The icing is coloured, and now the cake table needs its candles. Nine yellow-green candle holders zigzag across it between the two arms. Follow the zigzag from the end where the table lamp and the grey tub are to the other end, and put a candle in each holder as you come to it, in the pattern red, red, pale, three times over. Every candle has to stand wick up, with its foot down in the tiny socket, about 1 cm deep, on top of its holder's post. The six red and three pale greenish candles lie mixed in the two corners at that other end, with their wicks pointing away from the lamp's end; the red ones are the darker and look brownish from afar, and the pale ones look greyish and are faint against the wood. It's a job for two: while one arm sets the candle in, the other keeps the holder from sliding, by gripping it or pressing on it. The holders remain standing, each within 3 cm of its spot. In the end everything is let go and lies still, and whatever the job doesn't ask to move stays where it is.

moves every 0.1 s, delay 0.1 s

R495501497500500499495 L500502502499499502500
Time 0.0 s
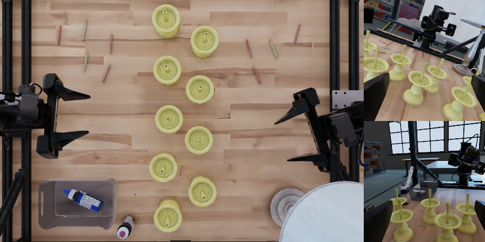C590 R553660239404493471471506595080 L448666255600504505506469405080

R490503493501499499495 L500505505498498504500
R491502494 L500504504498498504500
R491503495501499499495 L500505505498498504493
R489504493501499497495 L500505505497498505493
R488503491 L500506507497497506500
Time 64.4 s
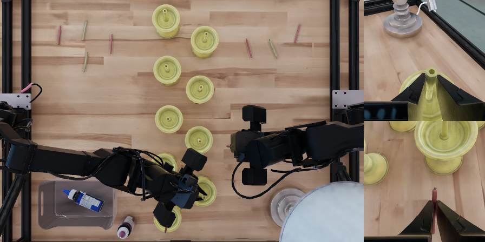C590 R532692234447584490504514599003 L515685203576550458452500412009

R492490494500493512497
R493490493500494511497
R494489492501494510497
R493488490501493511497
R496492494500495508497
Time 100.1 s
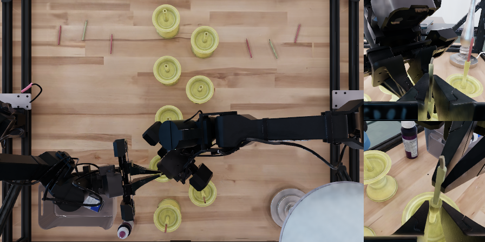C590 R486686219444561444430500571010 L489673220599508512512501401003

hold
R500500500500500500490 L500500500500500500516
L500501500500500500516
R500500500500500500515 L500501500500500500513
R500500500500500500515 L501496499
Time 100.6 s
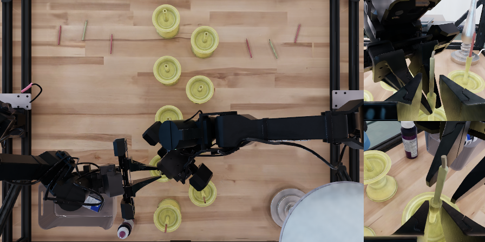C590 R486686219444561444430500571010 L488675220599510512512503401017

R500500500500500500513 L496495499500501500507
R501500501 L491495500500501501507
R504497504500500500505 L489495504501503502506
R506494507500500500505 L490495508501504503500
R508492509 L490494510501504504500
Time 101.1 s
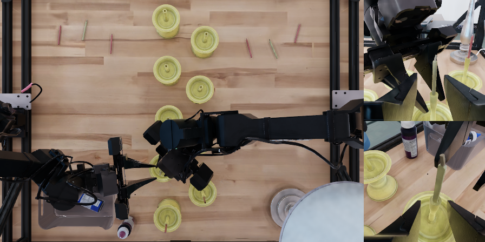C590 R486685220444561444430500571026 L485673221599511510510503401026

R507494506 L492495507500504503500
R507494507499501499500 L495496506500504503500
R507493509 L497497506501504503500
R508492510499502499500 L497497508501503503500
R508492511 L497496508501503503500
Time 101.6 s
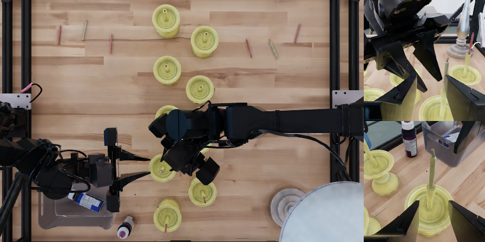C590 R490681224443561444431502572027 L482671225598517504503504400026

R509493510500502499500 L498496507501504503500
R509492510500502499500 L498497507501504503500
R508493510 L497496507500504503500
R505496506 L498498505500503502500
R505496506499501499500 L500499503500503502500
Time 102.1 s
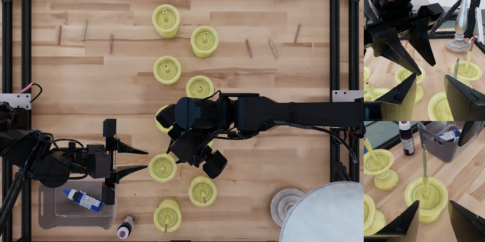C590 R493678229442561446433503575027 L481669229597523498497504400026

R507494508499502498500 L502499502501503502500
R508492511499503498500 L503498505501502502500
R508493511499503498500 L503498505501503502500
R508493511 L502498505500503502500
R508493511499503499500 L502499505500503502500
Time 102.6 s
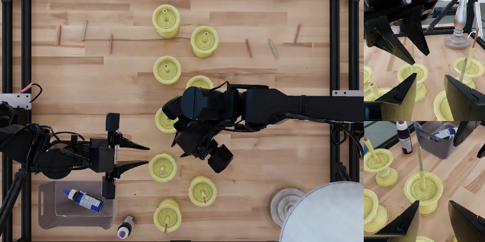C590 R497674233442562447436505577027 L482669231596527494493505400026

R508494511499503498500 L502498504500503502500
R506495507 L502497503501503502500
R506495508499502499500 L504499503501502502500
R507494510499503499500 L506500503500502502500
R509494512499504498500 L507500503500503501500
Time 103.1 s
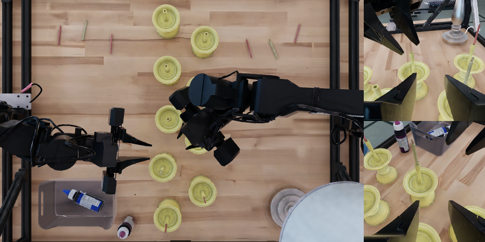C590 R500671238441562449439507579027 L483669233595531491488505401026

R509494511499503498500 L507501503501503501500
R508494511499503498500 L507502503501503502500
R508493511499503498500 L507501503500502502500
R507495509499503498500 L506501503500502502500
R507496510499503498505 L506501503501503502500
